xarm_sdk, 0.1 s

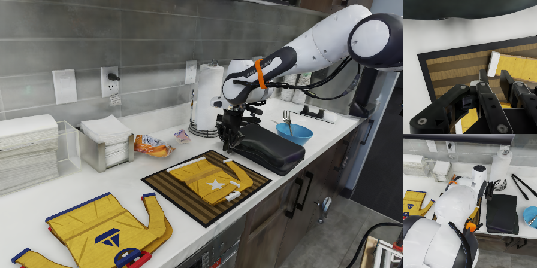R 637 -219 60, -1 0 -100, -96 27 1, 22. Camera 181 638 538, 52 -75 -41, -79 -60 11
arm.set_servo_cartesian([637.5, -218.6, 59.5, 179.6, 0.0, -105.4])
arm.set_gripper_position(212)

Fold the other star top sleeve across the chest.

arm.set_servo_cartesian([634.9, -218.6, 54.0, 179.6, 0.0, -108.1])
arm.set_gripper_position(210)
